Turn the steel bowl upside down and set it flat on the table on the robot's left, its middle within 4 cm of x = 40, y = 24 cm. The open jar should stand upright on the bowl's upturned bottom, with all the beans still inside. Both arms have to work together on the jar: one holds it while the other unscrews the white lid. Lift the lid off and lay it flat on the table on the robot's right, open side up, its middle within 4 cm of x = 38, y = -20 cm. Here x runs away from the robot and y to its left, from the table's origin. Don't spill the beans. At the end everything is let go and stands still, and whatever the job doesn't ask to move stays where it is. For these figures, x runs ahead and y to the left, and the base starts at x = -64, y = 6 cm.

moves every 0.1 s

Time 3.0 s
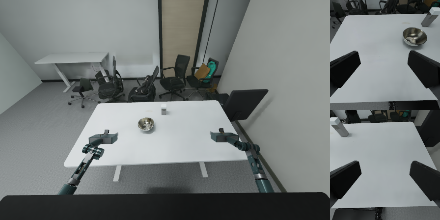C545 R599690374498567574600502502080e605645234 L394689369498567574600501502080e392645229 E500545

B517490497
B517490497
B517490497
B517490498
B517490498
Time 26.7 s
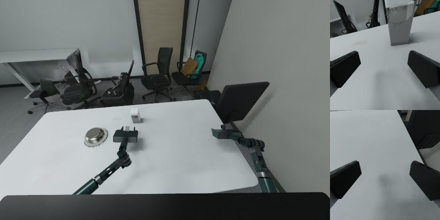C545 R599680374498567574600502502080e606645235 L429681379483542589598517510080e394645242 E500545

L528506525515498487500
L521504520512498491500
L518503516509499493500
L512501511506499495500
L507501507503499497500
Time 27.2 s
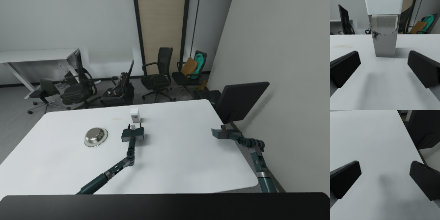C545 R599680374498567574600502502080e606645235 L438682388486527595599500515080e399644250 E500545

L503501504
hold
hold
hold
L498502502501503500500
L496503505501506501500
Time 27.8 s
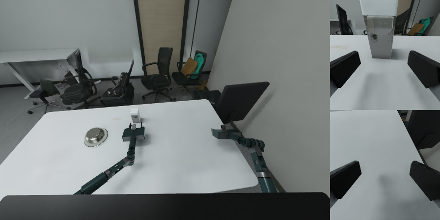C545 R599680374498567574600502502080e606645235 L439682389489526596599499512080e398643253 E500545

L494506515500507501500
L493508525500508501500
L494507531501504501500
L497508534
L500506531
